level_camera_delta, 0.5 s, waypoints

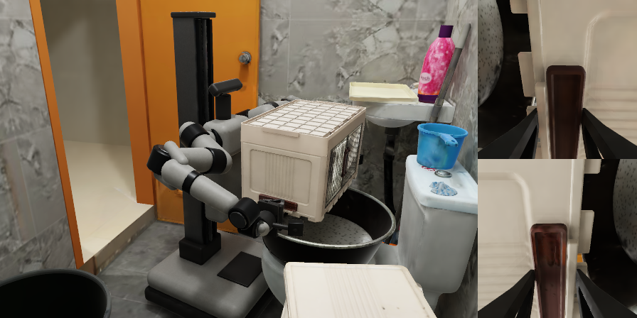R 127 528 1019, 52 0 85, -1 100 0, 37. L 368 528 1417, -51 2 -86, 0 -100 -2, 37. Base. Camera 1189, 0 34 94, 100 0 0

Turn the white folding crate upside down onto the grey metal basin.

R500500500500500500463 L500499500500500500463 B506517472
